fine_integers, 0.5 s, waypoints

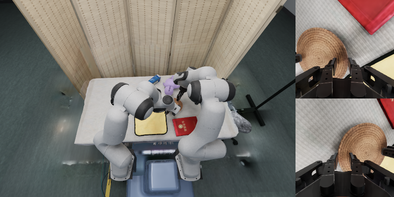R 510 -239 48, -27 21 -94, -74 58 34, 26. L 396 -150 46, 27 -20 -94, -74 59 -33, 26. Camera -172 40 1135, 53 1 -85, 0 -100 -1
50969,-23893,4794,12933,-26570,-4650,2576,39575,-15024,4633,-12841,26577,-4521,2596

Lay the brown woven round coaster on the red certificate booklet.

33317,-32199,5921,5864,-29665,-5308,2558,28091,-19532,5836,-5856,29719,-5182,2592
